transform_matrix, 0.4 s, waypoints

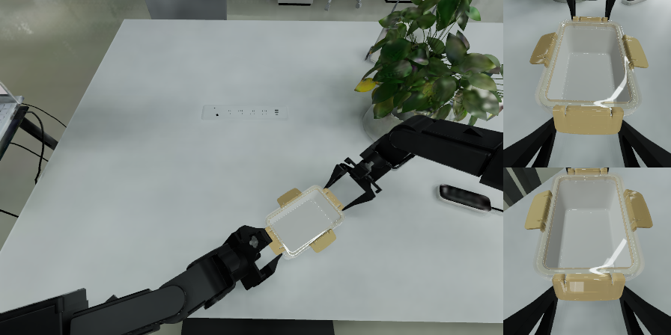R 432 -185 65, -44 65 -62, 83 55 -1, 62. L 317 -12 65, 47 -70 -53, -83 -56 0, 62. Base. Camera 221 27 593, 49 0 -87, 1 -100 0
right matrix: -0.336 0.835 -0.436 0.432 0.523 0.551 0.651 -0.185 0.783 -0.009 -0.622 0.065; gripper: 0.062
left matrix: 0.291 -0.832 0.473 0.317 -0.442 -0.555 -0.705 -0.012 0.849 -0.004 -0.529 0.065; gripper: 0.062
base: 0.000 0.000 0.000

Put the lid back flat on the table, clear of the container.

right matrix: -0.447 0.838 -0.312 0.430 0.699 0.545 0.463 -0.189 0.558 -0.011 -0.830 0.073; gripper: 0.052
left matrix: 0.409 -0.839 0.357 0.315 -0.645 -0.543 -0.537 -0.012 0.645 -0.011 -0.764 0.073; gripper: 0.052
